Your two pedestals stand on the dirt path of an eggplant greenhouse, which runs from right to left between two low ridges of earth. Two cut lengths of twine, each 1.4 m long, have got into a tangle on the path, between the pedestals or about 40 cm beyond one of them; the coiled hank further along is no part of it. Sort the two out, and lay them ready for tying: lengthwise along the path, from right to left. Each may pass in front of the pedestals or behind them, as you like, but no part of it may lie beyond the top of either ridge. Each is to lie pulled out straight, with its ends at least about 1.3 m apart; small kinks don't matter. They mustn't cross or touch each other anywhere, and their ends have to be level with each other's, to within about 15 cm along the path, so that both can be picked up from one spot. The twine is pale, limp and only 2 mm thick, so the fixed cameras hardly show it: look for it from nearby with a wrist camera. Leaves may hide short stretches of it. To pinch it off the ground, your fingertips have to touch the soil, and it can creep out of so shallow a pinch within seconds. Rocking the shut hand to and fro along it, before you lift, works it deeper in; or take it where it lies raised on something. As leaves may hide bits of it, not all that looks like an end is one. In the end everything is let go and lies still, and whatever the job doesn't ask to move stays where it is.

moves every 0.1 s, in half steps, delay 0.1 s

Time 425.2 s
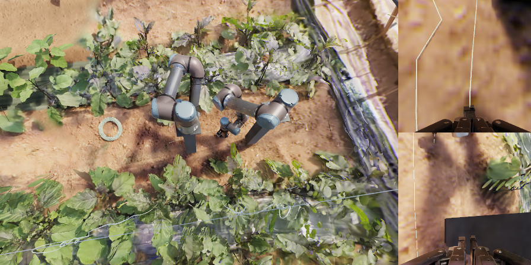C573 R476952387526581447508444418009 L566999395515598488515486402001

R563500510501500496500 L547408552476500498508
R585502512 L587404569469500500500
R599502514501498494500 L619406581465502502500
R609502516501498492500 L653422585464502506500
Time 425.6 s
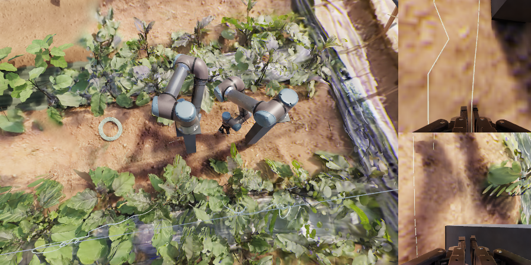C573 R482952389526581447508444418009 L571995401515597479515477404009

R615502517503498492500 L674436583464504508500
R618502520503498492500 L689452576466504508500
R618502520505498493500 L699464567470504509500
R620504522507496495500 L707476559476504510500
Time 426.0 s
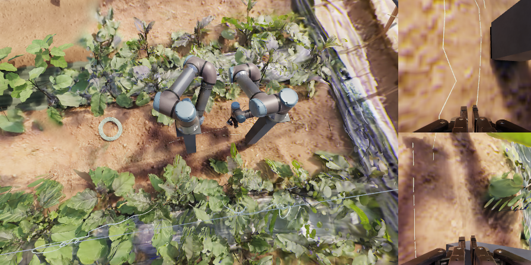C573 R496952391529581449507445417009 L591987411513593465514463408009

R618506524509496496500 L710484553482504511500
R617508526511496496500 L713490550490504512500
R617508528513496496500 L714494544497502514500
R617510530517496497500 L714496542507502516500
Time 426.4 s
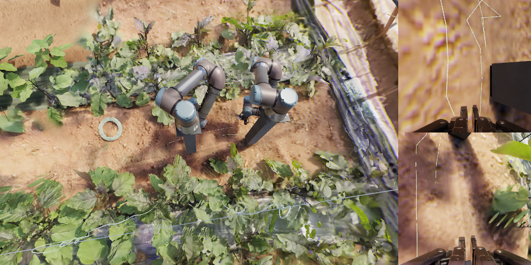C573 R510953394531582452507448415009 L616985419508590458515457411009

R616510532517496497500 L716498544517502517500
R616512534519496497500 L716500544524502515500
R615514536520496500500 L715500546526502513500
R613518537522498500500 L716500550529502509500
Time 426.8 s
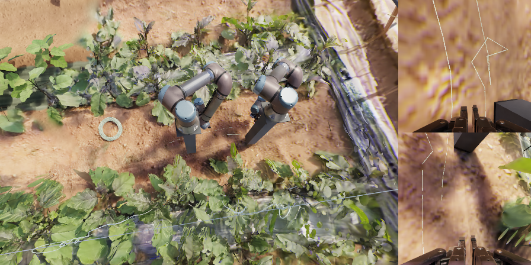C573 R524954398533585459508454412009 L641985425501593462517463409009

R613522539524498502500 L720500555529502507500
R608532540527498507500 L719500559528502505500
R604542542529496509500 L719500561528502503500
R592558541532498516500 L718498563527500499500
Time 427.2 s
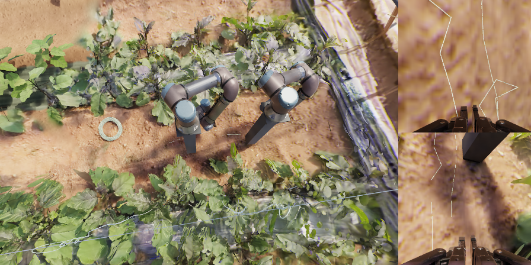C573 R537957403532589468510463408009 L667985432497596474517475405009

R580574541534498523500 L718498563527500497500
R552590536535498529500 L718498565525500497500
R531602530534500535500 L718498565525500497500
R511606527532500536500 L710498563523500496500
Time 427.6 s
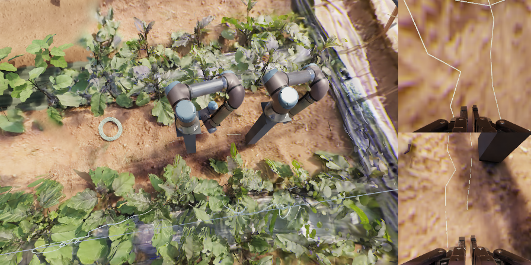C573 R547965408524595481513477404009 L692985440498599485517485403009

R500606522530500538500 L702498562523500496500
R492596519526500535500 L679496556521500496500
R491584515523500531500 L658496550519500497500
R492566511518500526500 L623496537515500497500
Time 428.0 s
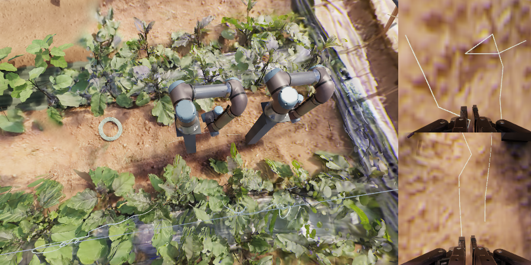C573 R548978411509599493516491402009 L716985447499600494517494402009

R492550509513500519500 L595498528511500498500
R495532505508500512500 L564498518506500499500
R495520503505500507500 L539498511
R496510501 L523498506
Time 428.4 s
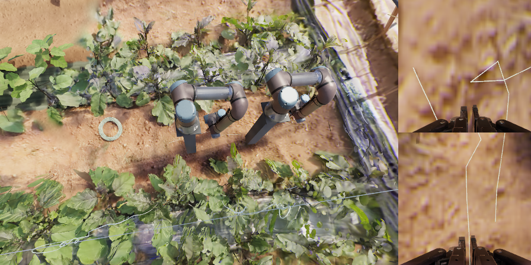C573 R547984412501600499516499401009 L728985451499600499517499401009

R498506500 L514498503
L510498502
L508498501
L506498501
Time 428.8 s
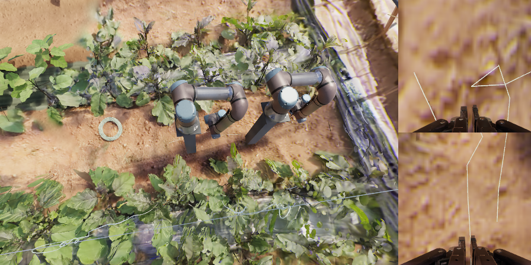C573 R547985412500600500516500401009 L729985452499600499517500401009

hold
hold
hold
hold
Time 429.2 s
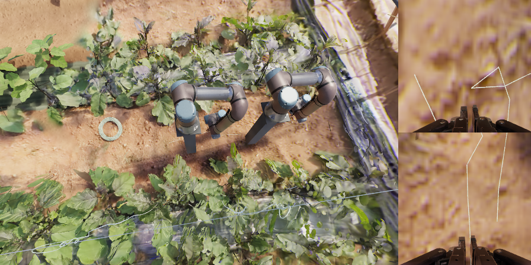C573 R547985412499600500516500401009 L730985452500600500517500401009

hold
R505504487
R509510473
R520522445
R531532420
R532536412
R533536410
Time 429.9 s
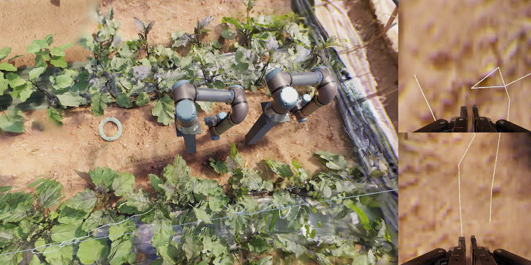C573 R549987407499600500516500401009 L730985452500600500517500401009

R528530426
R521524441
R515516462
R508508477
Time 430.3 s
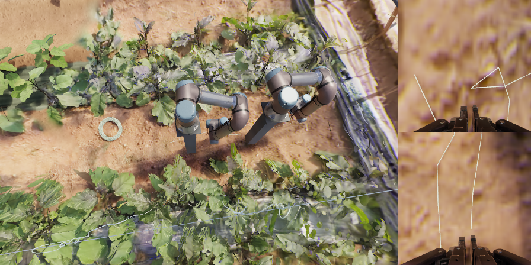C573 R552991397499600500516500401009 L730985452500600500517500401009

R505504487
R501502494
hold
hold
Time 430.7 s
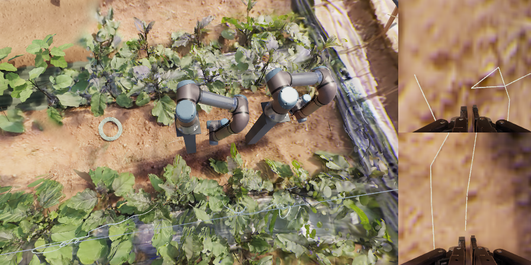C573 R553992395499600500516500401009 L730985452500600500517500401009

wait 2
R510508502502502500500
R520516504504502501500
R526524503506502501500
R532528504508502501500
R534530504508502501500
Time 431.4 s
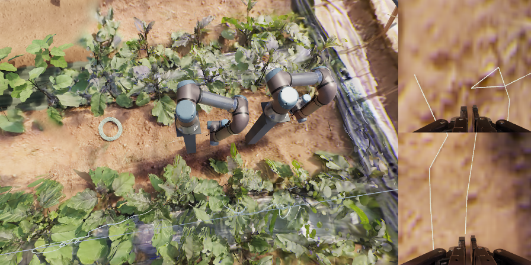C573 R555994395499600501515501401009 L730985452500600500517500401009

R528524505506502503500
R526524505506504503500
R524522504506504503500
R524522504506504501500
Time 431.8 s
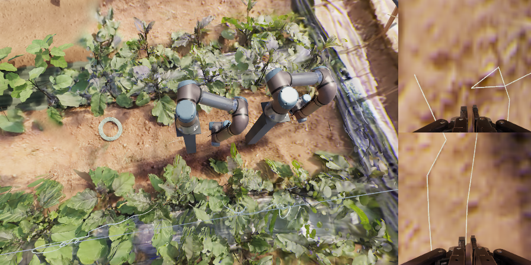C573 R558997396499600504515504401009 L730985452500600500517500401009

R524522502506502501500
R522520502
R520518502504502501500
R518518503
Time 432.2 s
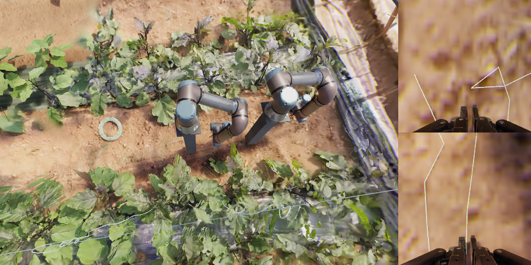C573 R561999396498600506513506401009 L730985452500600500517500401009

R516516503504502503500
R514514503
R514512503
R510510502
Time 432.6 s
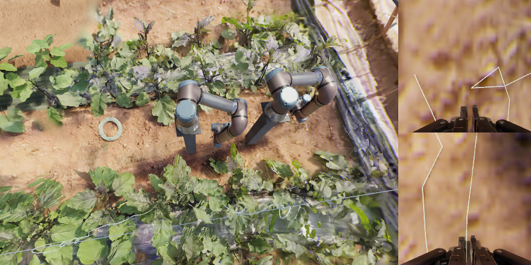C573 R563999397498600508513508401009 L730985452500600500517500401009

R506510501
R502510502
R500510502
R500510502
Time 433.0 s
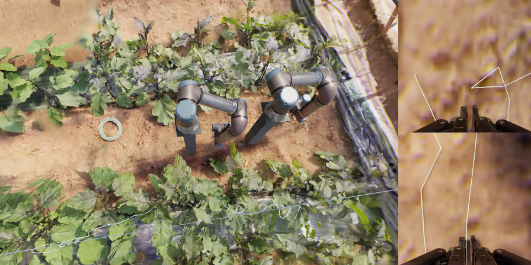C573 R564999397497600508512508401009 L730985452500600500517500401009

R500510502
R500510502
R500508502
R498508502
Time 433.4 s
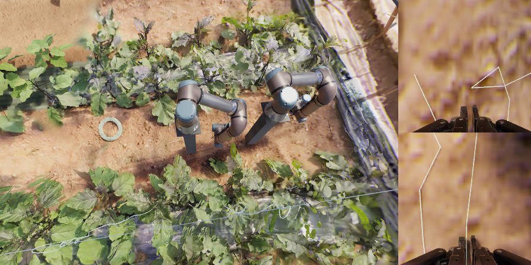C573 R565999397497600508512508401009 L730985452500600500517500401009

R498508502
R498508502
R498508502
R498506502
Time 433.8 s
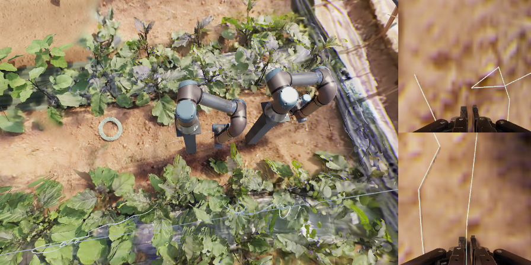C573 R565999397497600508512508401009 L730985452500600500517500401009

R498506502
R500506502
R500506502
R500504502
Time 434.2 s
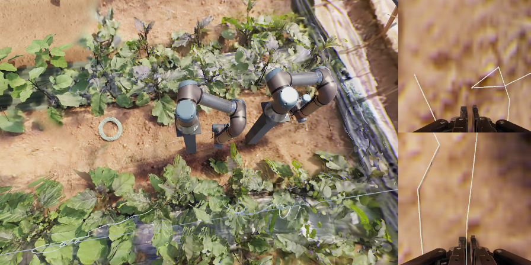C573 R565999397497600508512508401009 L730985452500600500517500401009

R498504502
R498504502
R498504502
R498504502
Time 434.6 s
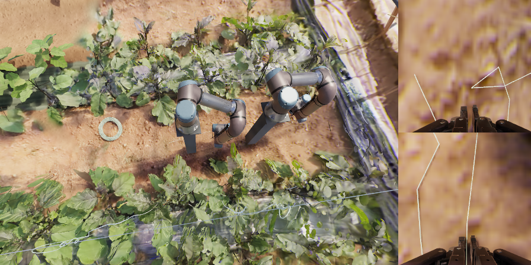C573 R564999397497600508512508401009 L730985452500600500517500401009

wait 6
R500502500
hold
hold
hold
hold
hold
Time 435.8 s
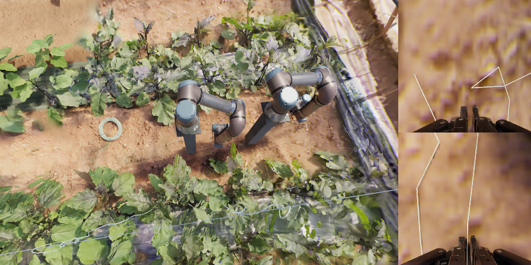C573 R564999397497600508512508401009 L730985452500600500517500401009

hold
R500502500
hold
hold
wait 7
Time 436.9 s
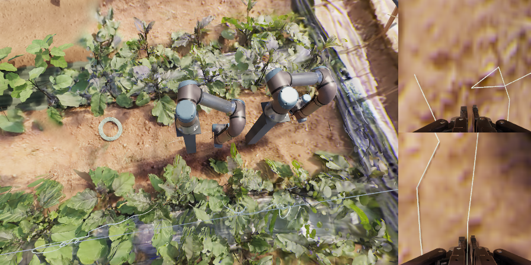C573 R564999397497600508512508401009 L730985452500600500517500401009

R504502499502500498491
R502502500502500500491
R500500500500500500491
hold
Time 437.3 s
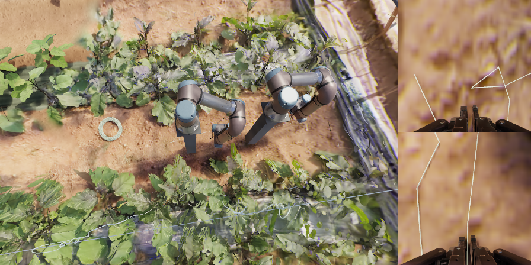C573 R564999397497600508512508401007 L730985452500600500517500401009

R504500499500500500495
R504500499
hold
R500496500
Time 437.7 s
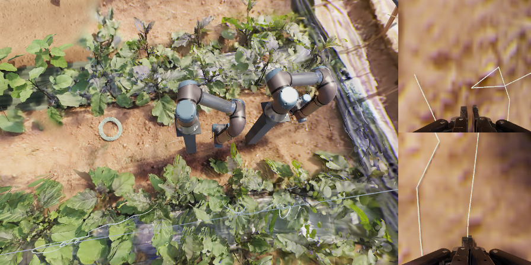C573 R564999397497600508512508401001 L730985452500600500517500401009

R500492500
R500492498
R503494494
R507494493
R505496493
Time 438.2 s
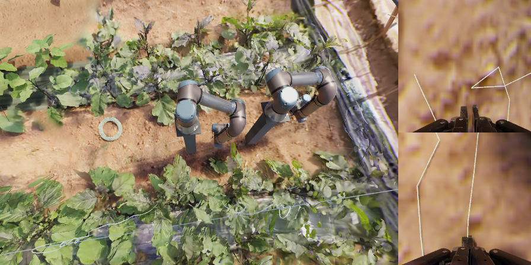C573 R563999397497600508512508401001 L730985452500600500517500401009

R505496495
R505496497
R504496499
R504496499
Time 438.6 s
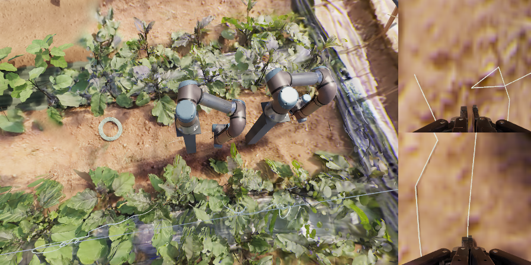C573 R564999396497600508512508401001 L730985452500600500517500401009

R504498499
R504498501
hold
hold
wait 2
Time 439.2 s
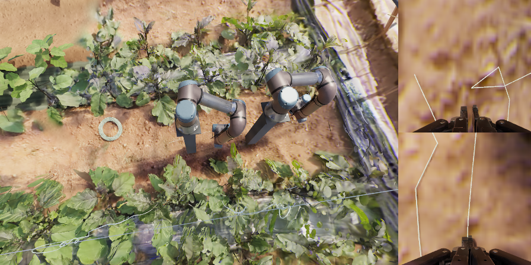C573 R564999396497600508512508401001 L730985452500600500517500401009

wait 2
R498498500
R498496500
R498496498497498516500
R500496498496498532500
R500498498493496548500
R502498498493496558500
R502498500496498534500
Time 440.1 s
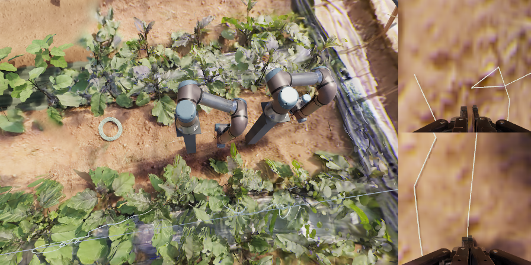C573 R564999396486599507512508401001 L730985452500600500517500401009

R502496500499500506500
R502496500502502478500
R502498500506502458500
R498500500508504449500
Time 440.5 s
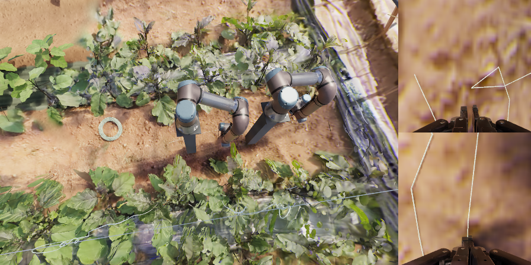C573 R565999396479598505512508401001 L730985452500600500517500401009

R494500499508504445500
R496500499507504442500
R494498499507504442500
R494498499503502472500
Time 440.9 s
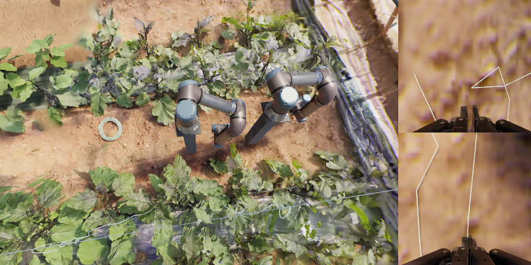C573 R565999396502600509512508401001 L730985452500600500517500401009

R494498499499500504500
R494500499496498532500
R494500499494496552500
R500498500493496560500
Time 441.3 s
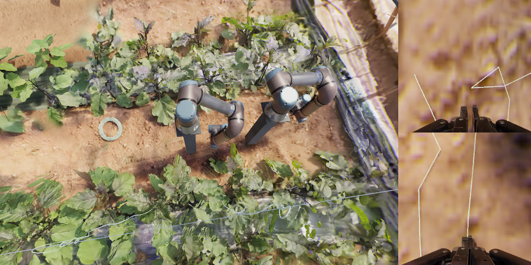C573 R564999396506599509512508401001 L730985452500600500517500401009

R500498500492494566500
R502496500492494568500
R502494498492494568500
R502494498495496536500
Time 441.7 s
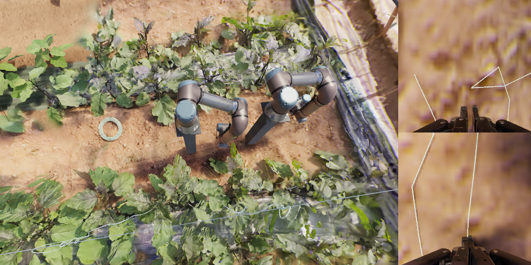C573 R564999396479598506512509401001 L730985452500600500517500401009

R502494498500500502500
R502496500503502470500
R502498500505504450500
R498500500507506440500
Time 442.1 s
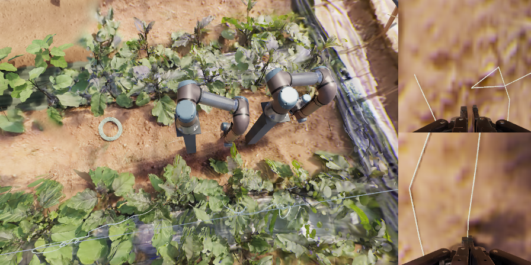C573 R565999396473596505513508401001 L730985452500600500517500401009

R494500499508506436500
R494498499508506434500
R494498499508506432500
R494498499505502464500
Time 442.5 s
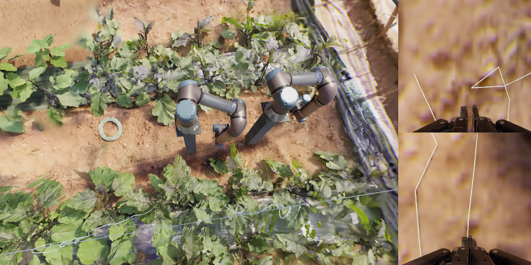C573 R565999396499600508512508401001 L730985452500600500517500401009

R494498499500500498500
R494498499497498530500
R494500499495496550500
R500498500493494560500
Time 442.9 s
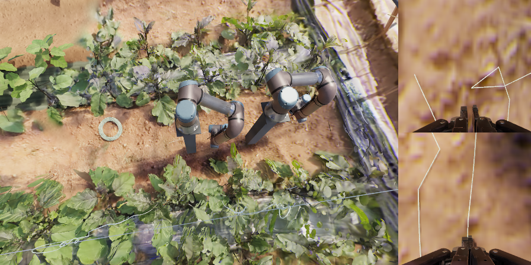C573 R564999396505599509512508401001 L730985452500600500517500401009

R500496500492494564500
R500494500492494566500
R502492500492494568500
R500494500495496536500
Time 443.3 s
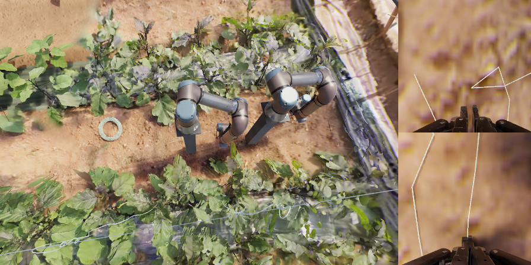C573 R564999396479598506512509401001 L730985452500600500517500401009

R500496500499500506500
R502498500502502476500
R502500500504504456500
R498500498506504446500
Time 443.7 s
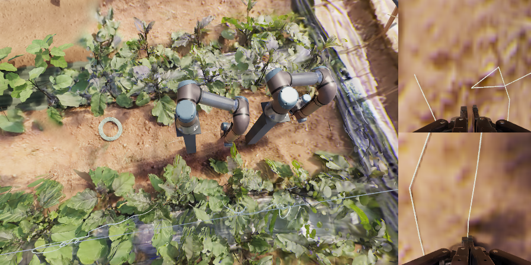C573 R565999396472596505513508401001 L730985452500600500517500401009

R494500497507506442500
R495498495507506438500
R495498495507506438500
R495498495507506438500
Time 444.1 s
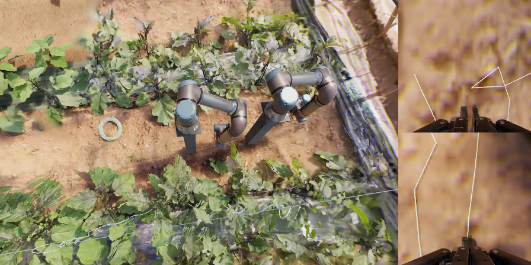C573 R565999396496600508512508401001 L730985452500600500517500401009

R495498495507504438499
R494498497507504452499
R494498497504502468499
R496498499503502482500
